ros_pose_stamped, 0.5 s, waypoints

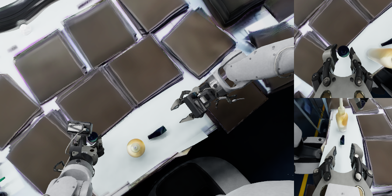R 329 -94 106, 0 89 -45, 100 0 0, 44. L 430 178 91, 50 -40 -77, -64 -77 -1, 36. Camera 281 63 963, 17 -12 -98, -57 -82 0
right_pose: {position: {x: 0.3288, y: -0.0936, z: 0.1060}, orientation: {x: -0.603, y: -0.601, z: -0.370, w: 0.371}}
right_gripper: {position: 0.0437}
left_pose: {position: {x: 0.4303, y: 0.1783, z: 0.0912}, orientation: {x: 0.883, y: -0.322, z: 0.322, w: 0.110}}
left_gripper: {position: 0.0357}

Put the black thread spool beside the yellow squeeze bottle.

right_pose: {position: {x: 0.3288, y: -0.0935, z: 0.1061}, orientation: {x: -0.603, y: -0.601, z: -0.370, w: 0.370}}
right_gripper: {position: 0.0446}
left_pose: {position: {x: 0.3494, y: 0.1769, z: 0.0723}, orientation: {x: 0.882, y: -0.321, z: 0.324, w: 0.118}}
left_gripper: {position: 0.0000}
